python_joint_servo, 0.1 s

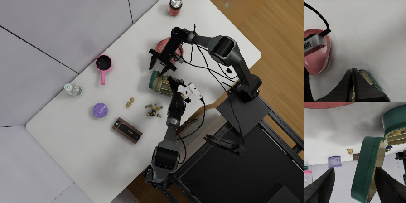R joints 11 130 -83 64 68 60, 371 -48 77, -16 82 -54, -99 -11 13, 57. L joints -58 110 -59 3 4 37, 244 -99 94, 33 -57 -76, -92 1 -40, 2. Camera 216 134 1436, 4 -5 -100, -69 -72 0
right.servo_j([0.200, 2.275, -1.451, 1.121, 1.183, 1.043])
right.gripper.move(0.057)
left.servo_j([-1.014, 1.921, -1.036, 0.053, 0.064, 0.648])
left.gripper.move(0.002)

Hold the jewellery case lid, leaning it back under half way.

right.servo_j([0.208, 2.297, -1.474, 1.108, 1.203, 1.065])
right.gripper.move(0.036)
left.servo_j([-0.979, 1.909, -1.090, 0.110, 0.239, 0.297])
left.gripper.move(0.000)
